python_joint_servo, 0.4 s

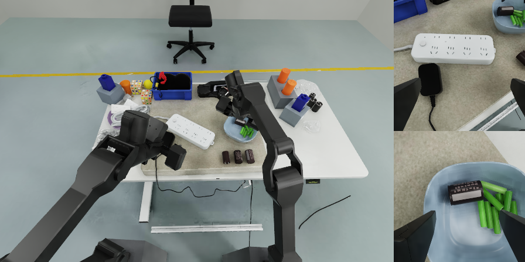R joints 16 131 130 -70 18 44, 510 -153 141, 39 -20 -90, -50 -87 -3, 61. L joints -20 68 64 -36 6 5, 324 111 231, 67 -35 -65, -46 -89 0, 85. Camera 9 11 733, 58 1 -81, 5 -100 2
right.servo_j([0.282, 2.284, 2.274, -1.214, 0.309, 0.763])
right.gripper.move(0.061)
left.servo_j([-0.357, 1.192, 1.112, -0.634, 0.097, 0.083])
left.gripper.move(0.085)

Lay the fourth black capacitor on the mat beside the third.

right.servo_j([0.281, 2.293, 2.285, -1.209, 0.308, 0.732])
left.gripper.move(0.086)
